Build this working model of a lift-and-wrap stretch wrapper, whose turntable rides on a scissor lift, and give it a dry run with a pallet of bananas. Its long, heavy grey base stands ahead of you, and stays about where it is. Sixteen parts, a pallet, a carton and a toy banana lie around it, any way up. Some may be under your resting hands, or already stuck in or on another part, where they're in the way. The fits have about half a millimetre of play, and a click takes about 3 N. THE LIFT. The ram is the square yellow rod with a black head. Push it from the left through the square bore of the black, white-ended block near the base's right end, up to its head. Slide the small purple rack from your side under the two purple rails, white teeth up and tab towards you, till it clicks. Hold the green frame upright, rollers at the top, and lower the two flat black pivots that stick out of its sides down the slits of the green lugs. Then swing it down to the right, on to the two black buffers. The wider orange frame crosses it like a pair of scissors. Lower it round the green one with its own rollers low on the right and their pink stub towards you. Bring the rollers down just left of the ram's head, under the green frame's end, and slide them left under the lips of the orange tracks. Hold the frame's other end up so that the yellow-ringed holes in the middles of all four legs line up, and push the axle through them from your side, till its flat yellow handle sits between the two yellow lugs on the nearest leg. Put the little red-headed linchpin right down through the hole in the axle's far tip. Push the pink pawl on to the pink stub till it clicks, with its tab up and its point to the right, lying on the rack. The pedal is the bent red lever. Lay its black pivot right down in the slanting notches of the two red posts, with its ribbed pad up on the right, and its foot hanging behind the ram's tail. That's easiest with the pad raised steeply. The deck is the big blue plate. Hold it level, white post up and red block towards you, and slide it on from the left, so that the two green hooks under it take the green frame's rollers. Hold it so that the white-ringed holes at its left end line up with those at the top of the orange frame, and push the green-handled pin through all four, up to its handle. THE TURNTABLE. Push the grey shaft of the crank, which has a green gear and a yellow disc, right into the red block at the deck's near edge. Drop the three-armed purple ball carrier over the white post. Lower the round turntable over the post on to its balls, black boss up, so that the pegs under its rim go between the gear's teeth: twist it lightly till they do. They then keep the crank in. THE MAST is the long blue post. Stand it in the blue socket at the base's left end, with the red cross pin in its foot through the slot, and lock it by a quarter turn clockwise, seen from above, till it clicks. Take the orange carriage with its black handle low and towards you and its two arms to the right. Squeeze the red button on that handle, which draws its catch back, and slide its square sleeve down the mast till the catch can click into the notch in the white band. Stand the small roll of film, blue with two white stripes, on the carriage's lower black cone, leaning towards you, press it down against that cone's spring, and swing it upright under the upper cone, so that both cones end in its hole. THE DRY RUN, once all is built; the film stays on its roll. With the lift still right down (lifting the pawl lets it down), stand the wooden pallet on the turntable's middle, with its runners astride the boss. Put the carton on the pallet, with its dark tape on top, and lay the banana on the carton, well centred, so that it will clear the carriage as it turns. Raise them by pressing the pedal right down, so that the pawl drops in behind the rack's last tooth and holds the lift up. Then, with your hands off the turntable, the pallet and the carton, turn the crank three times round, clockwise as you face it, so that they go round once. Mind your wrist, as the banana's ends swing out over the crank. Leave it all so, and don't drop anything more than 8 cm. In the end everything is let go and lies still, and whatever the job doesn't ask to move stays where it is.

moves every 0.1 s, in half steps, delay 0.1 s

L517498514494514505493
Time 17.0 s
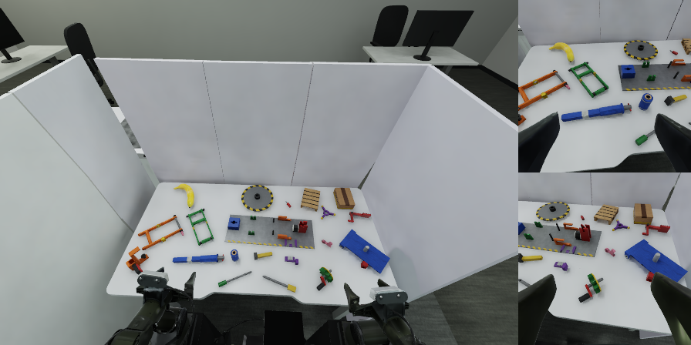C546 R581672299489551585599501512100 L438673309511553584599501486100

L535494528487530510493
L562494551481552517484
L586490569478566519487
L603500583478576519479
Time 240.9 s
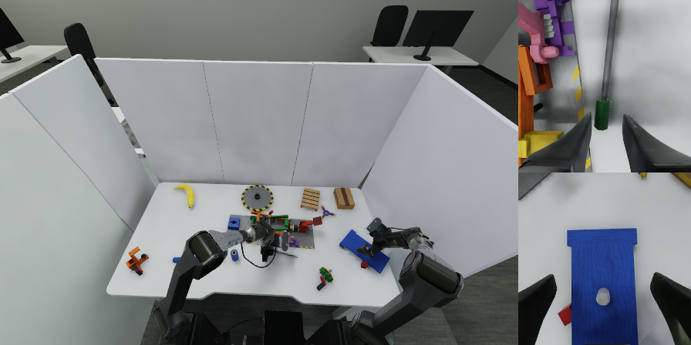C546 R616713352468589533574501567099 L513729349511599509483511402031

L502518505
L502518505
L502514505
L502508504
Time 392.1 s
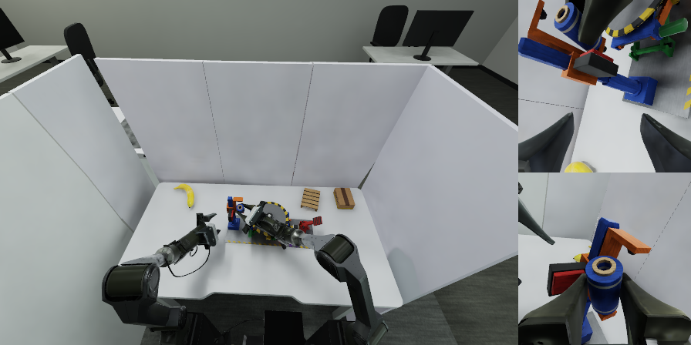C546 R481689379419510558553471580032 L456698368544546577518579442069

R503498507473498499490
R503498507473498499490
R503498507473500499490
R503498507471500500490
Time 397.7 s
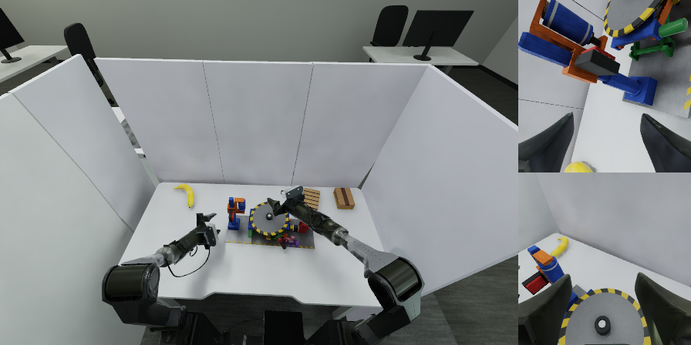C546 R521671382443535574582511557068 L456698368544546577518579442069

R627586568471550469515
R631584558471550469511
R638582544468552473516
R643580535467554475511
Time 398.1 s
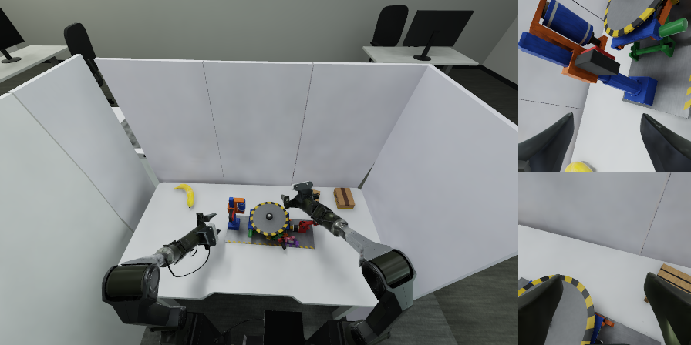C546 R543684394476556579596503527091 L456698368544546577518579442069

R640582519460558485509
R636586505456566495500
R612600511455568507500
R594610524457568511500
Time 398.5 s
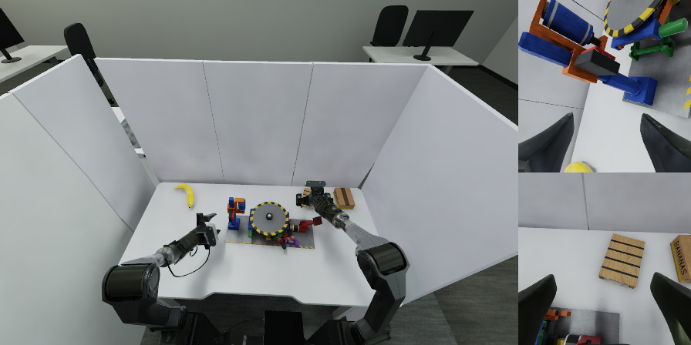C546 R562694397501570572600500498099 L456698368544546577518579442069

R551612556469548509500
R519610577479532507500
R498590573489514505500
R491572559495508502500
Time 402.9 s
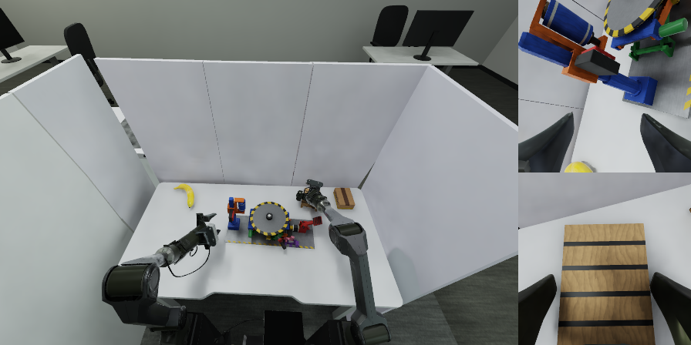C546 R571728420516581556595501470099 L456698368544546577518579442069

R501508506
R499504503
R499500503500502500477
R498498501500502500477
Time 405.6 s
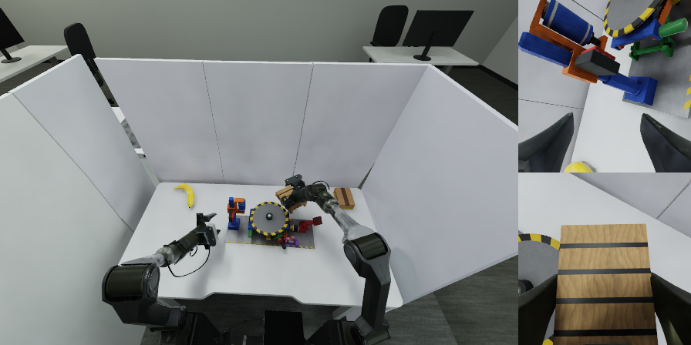C546 R536694394469584545583501555088 L456698368544546577518579442069

R374494414504412505490
R397508428506428508490
R417522443506442508490
R451542465502466505490
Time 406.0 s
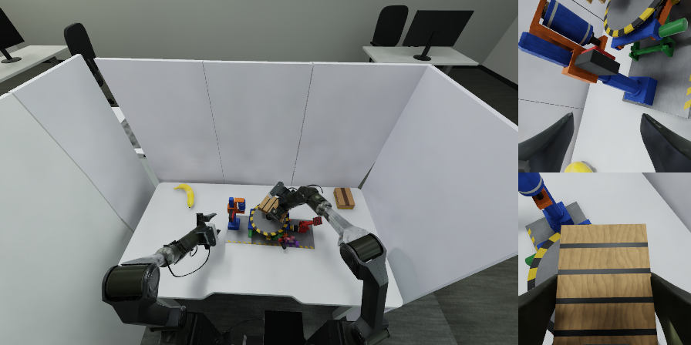C546 R518694383451582529551501586088 L456698368544546577518579442069

R474552481502484504490
R487538495501494502490
R492520501
R492504501
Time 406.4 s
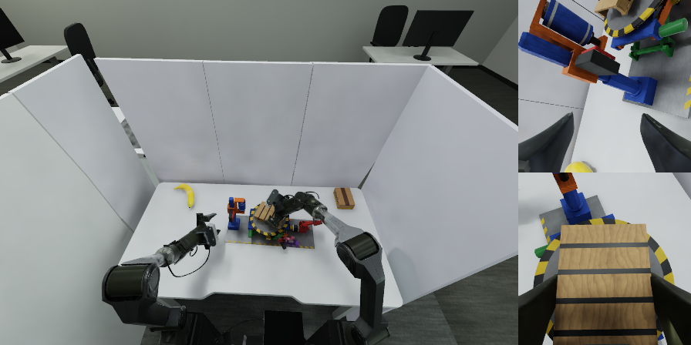C546 R514701379447582523542502591088 L456698368544546577518579442069

R492498501
R492498501
R491498500
R493498499
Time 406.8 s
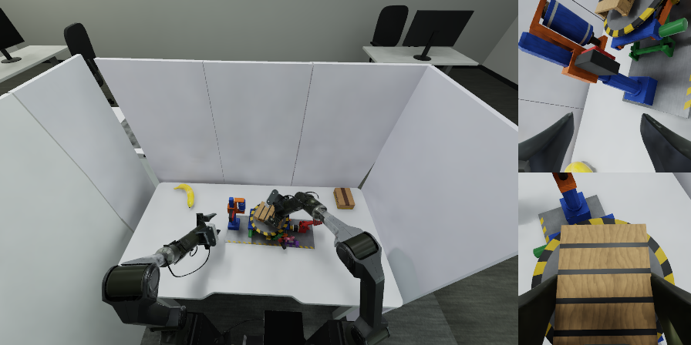C546 R514701379447581523542501591088 L456698368544546577518579442069

R496500500
hold
hold
hold
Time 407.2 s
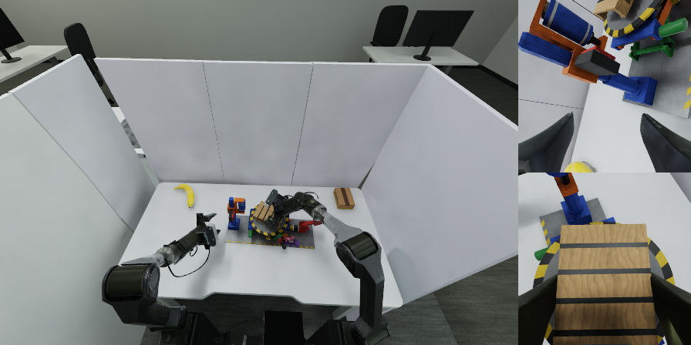C546 R513701379446581523541501591088 L456698368544546577518579442069

R500508500
R500514500499500503490
R500514500
R500516500
R501516502
R503514503
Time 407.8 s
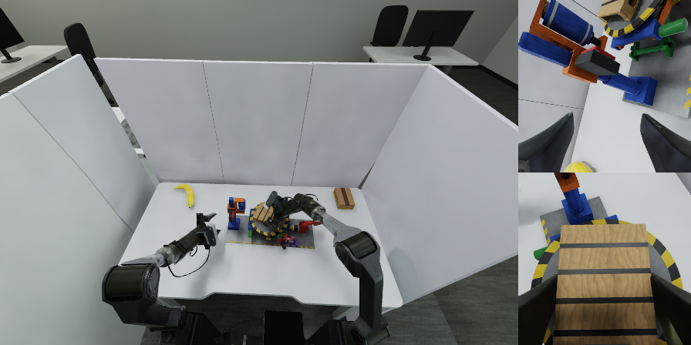C546 R513703379445580523541502591088 L456698368544546577518579442069

R503508503
R503506503
R505508502
R505508502
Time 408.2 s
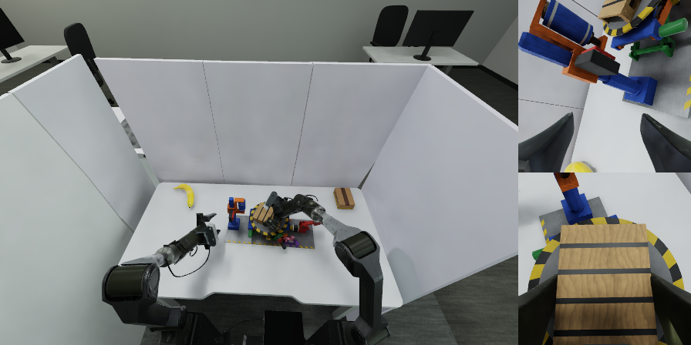C546 R513704379445580523541502591088 L456698368544546577518579442069

R505506502
R504506500
R503506501
R503506501
R502506499
R503506501
R503504501
R503504501
R502504499
R502504499
R502504499500502500514
R502504499500502500513
R502502499500500500509
R499494498
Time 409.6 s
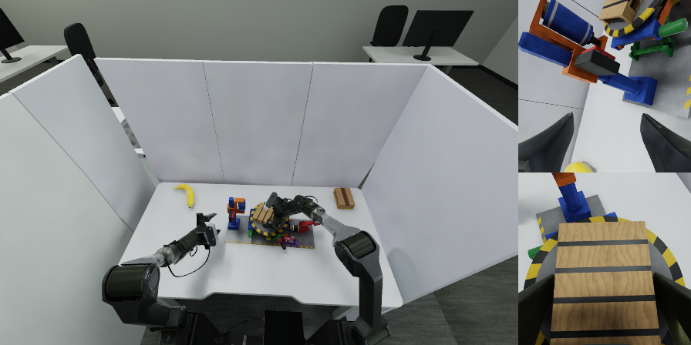C546 R513705379445580524541501591099 L456698368544546577518579442069

R499494498
R498496496
R516472491
R532450483
R565434493501510502500
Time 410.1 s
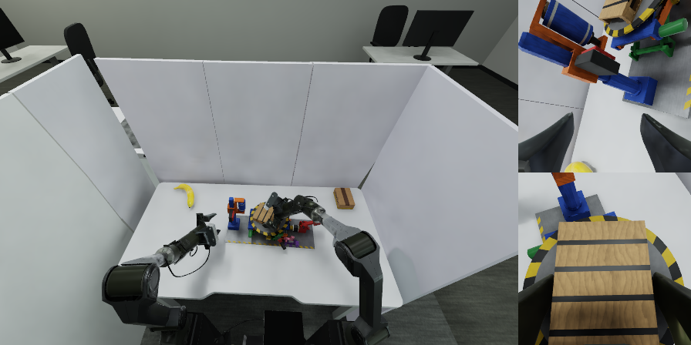C546 R515704379445580523542502591099 L456698368544546577518579442069

R587422507505520502500
R616430529507536501500
R636440544509548500500
R647458555508554499500
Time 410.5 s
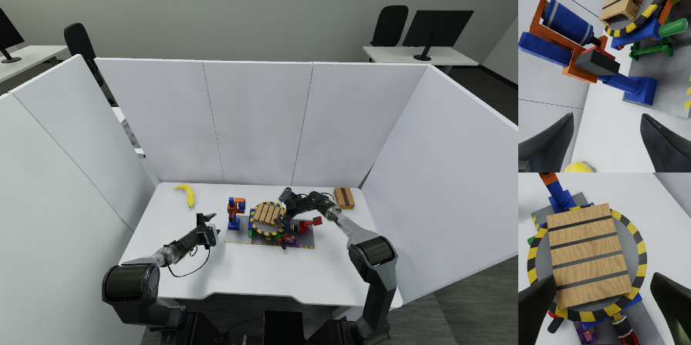C546 R529696380448580530553503585099 L456698368544546577518579442069

R651470564508558499500
R654482565508558499500
R655488562509558500500
R654496560509556500500
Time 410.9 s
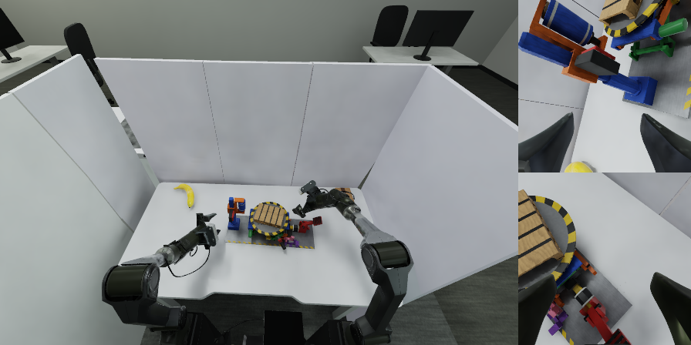C546 R553694389461580545577502564099 L456698368544546577518579442069

R654502560508556499500
R651514559506554499500
R650526560504552500500
R648532561506548499500
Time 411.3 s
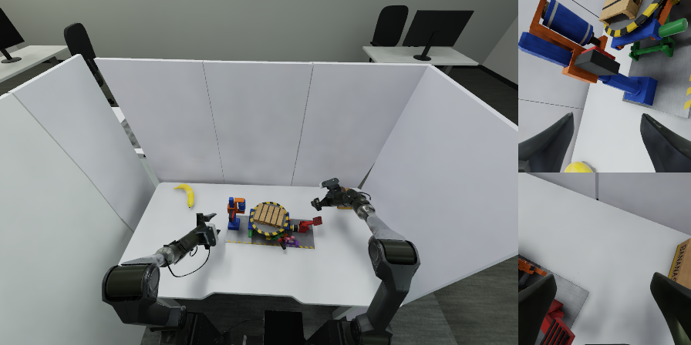C546 R581699398479580556594502533099 L456698368544546577518579442069

R648536561506546499500
R642544559506544499500
R639550556506542499500
R613542546505534498500
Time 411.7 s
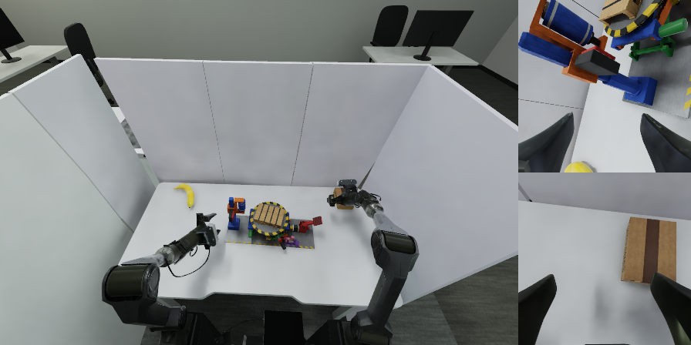C546 R601708405491580559599504511099 L456698368544546577518579442069

R589530537507526497500
R551506525507514497500
R524490520509506496500
R509480516507500497500
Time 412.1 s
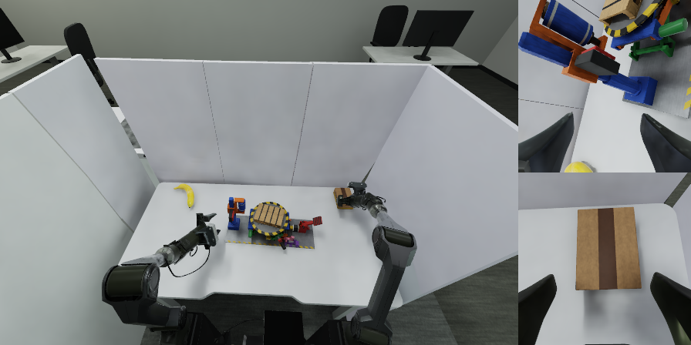C546 R615716408499581559600504496099 L456698368544546577518579442069

R505476515507500497500
R502478514506500495500
R499480513506500495500
R502484510505500498500
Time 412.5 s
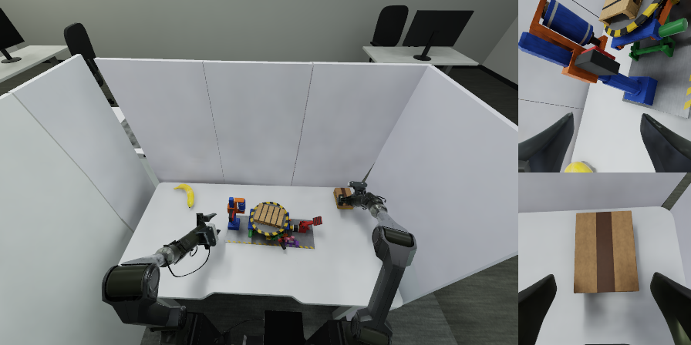C546 R615716409500580560600504496099 L456698368544546577518579442069

R500486509
R498488505
R497492503
R498494501
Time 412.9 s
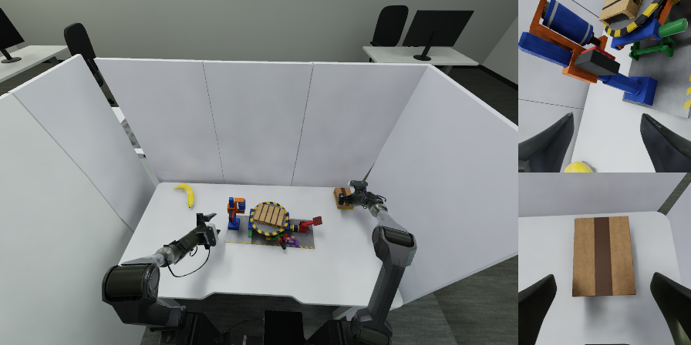C546 R616715409501579561600503495099 L456698368544546577518579442069

R498496501
R500496500
R500496500
hold
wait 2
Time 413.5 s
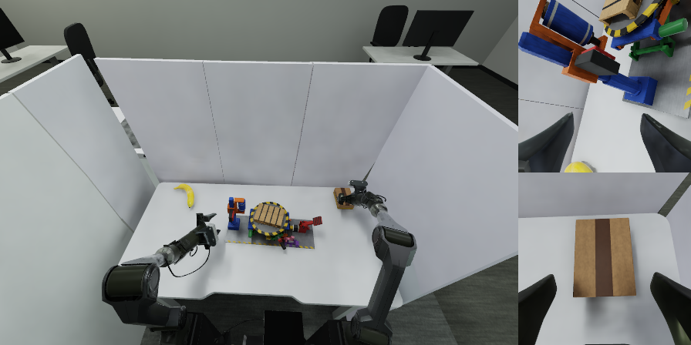C546 R616714410501579561600503496099 L456698368544546577518579442069

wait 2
R499516513499500498500
R499530527501498497500
R497544538
R498554536
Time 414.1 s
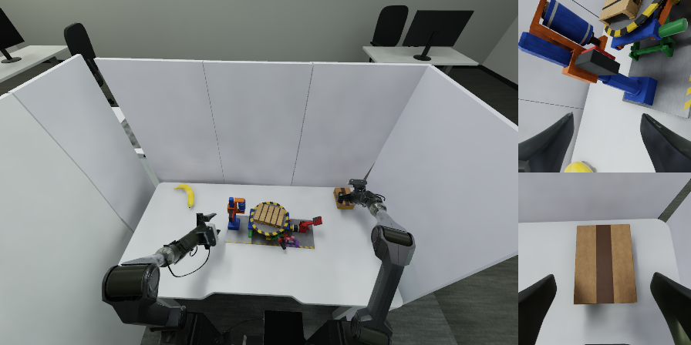C546 R615714412501578563600502496099 L456698368544546577518579442069

R500552529
R501544522
R502536519
R502532514497498497500
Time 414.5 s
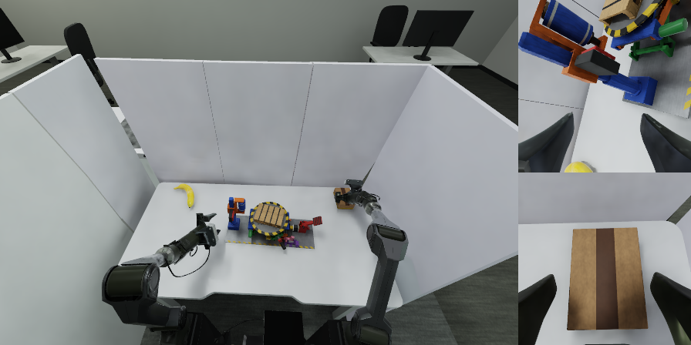C546 R615721417500578563600502497099 L456698368544546577518579442069

R502528510
R501528506
R499528507
R499530507
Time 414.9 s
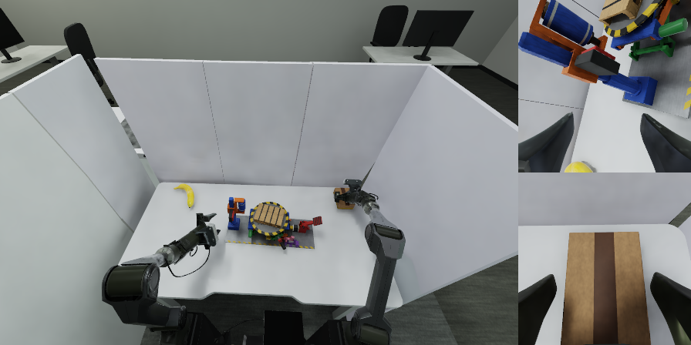C546 R616723420501577563600501497099 L456698368544546577518579442069

R499530507
R499526503
R499524498
R498520496496500500469
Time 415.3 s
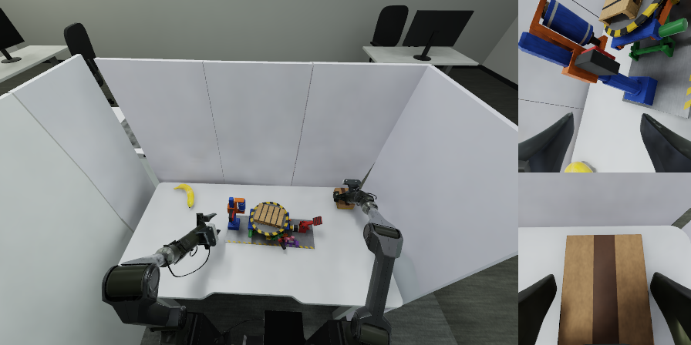C546 R616724421501577564600501497099 L456698368544546577518579442069

R498518496496500500469
R500518496496500500482
R500518496496500500489
R500516496496500500489
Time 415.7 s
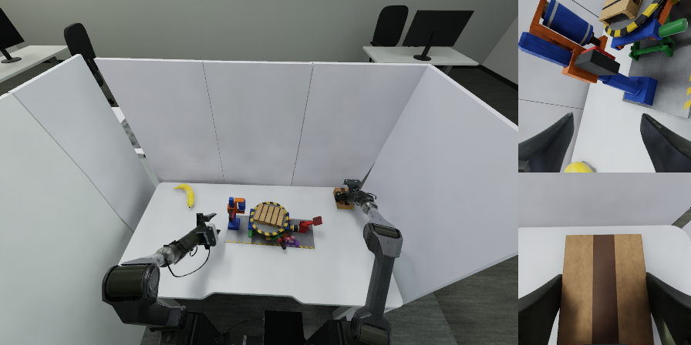C546 R616725421501577564600501497080 L456698368544546577518579442069

R498516495496500500489
R498516495
R499514494
R499514494
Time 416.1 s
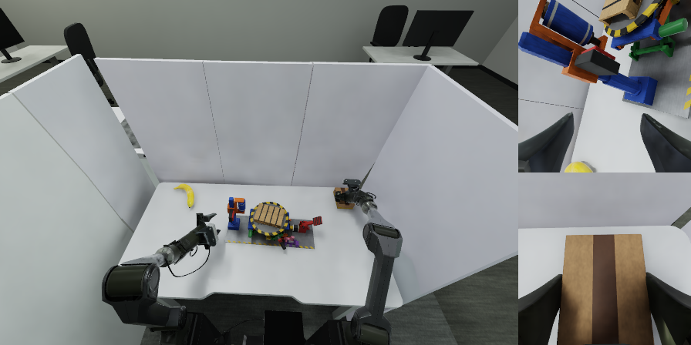C546 R616725422502577563600501496080 L456698368544546577518579442069

R498512495
R499512494
R498512495
R498510496
R498510496
R498484495 L492502512493490490500
R499458492 L485504526486482482500
R492420477 L474508545475466468500
R486384464 L463514560467454456500
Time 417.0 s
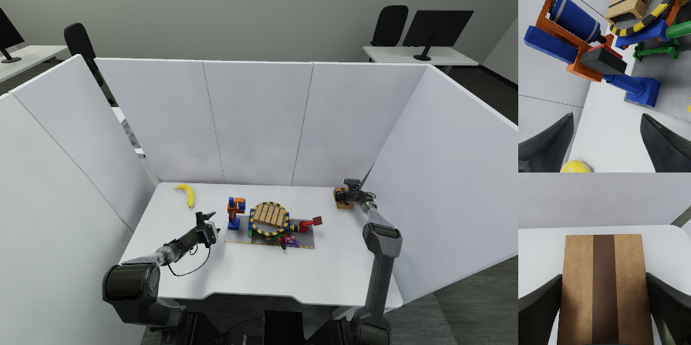C546 R615724421502579562600501496080 L456698370543546578525576441069

R454356461504490500490 L457520565462446449500
R430334470513484499490 L453520567462442445500
R393344476515470500490 L452520565464440444500
R367364476513462501490 L452520565466438443500
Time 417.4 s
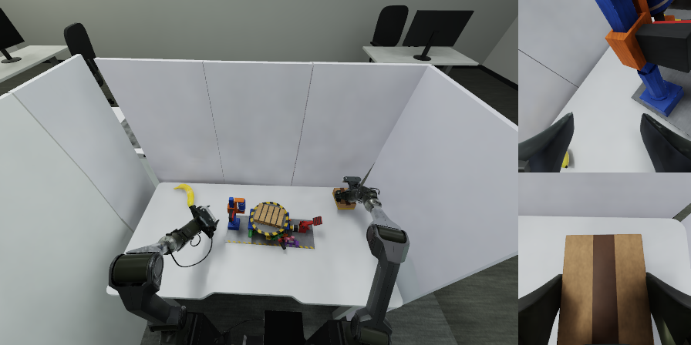C546 R608711413497582557600501503080 L450700380534551579559554440069

R355382469512456503490 L450522564468436442500
R353390461512454503490 L451522561468436442500
R354392453515452504490 L441526570471434449500
R355394451515452504490 L433530580471432456500
